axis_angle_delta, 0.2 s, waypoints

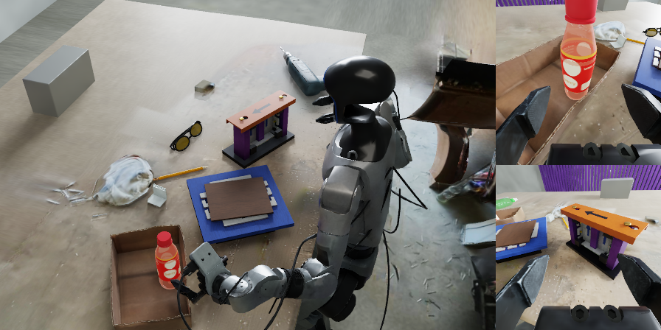R 163 -282 163, 89 38 -26, 37 -93 -7, 82. L 278 316 97, 88 -33 -34, -33 -94 4, 82. Camera -112 938 1047, 28 -70 -66, -93 -38 0

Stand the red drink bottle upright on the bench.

left position: 0.9 0.7 -0.5; rotation: 0.99 -0.04 0.15 1.3
